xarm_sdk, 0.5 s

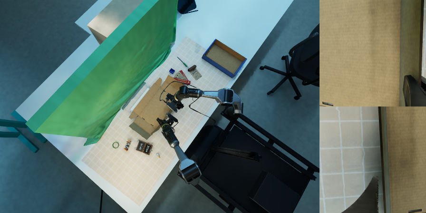R 403 -16 114, 11 27 -96, 99 0 11, 76. L 367 121 89, 31 -25 -92, -95 -5 -31, 2. Camera 319 238 1218, 13 -16 -98, -78 -63 0
right.set_servo_cartesian([402.6, -15.9, 114.1, 173.5, -15.4, 91.5])
right.set_gripper_position(651)
left.set_servo_cartesian([367.2, 121.4, 88.5, -161.2, -14.5, -91.9])
left.set_gripper_position(21)

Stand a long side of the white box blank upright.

right.set_servo_cartesian([402.4, -15.8, 114.3, 173.5, -15.4, 91.5])
right.set_gripper_position(655)
left.set_servo_cartesian([299.4, 105.2, 88.3, -167.4, -14.5, -91.1])
left.set_gripper_position(0)
